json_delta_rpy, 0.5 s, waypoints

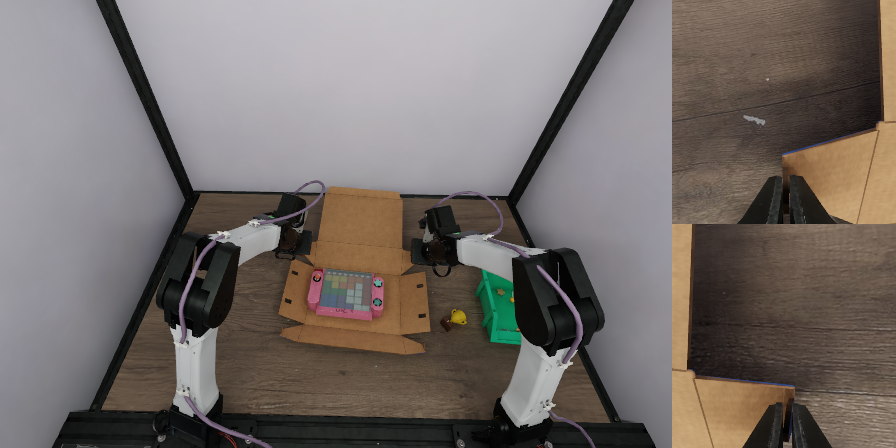R 450 -193 53, 53 12 -84, 1 -99 -13, 4. L 473 153 57, 51 -15 -85, -16 -98 8, 3. Camera -130 48 804, 68 0 -73, 2 -100 1

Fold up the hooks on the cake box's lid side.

{"right": {"position": {"x": -11.7, "y": -0.5, "z": 7.0}, "rotation": {"roll": -10.8, "pitch": -5.1, "yaw": -7.8}, "grip": 0.00}, "left": {"position": {"x": -4.2, "y": -0.6, "z": 1.3}, "rotation": {"roll": 8.0, "pitch": -6.4, "yaw": 6.9}, "grip": 0.00}}
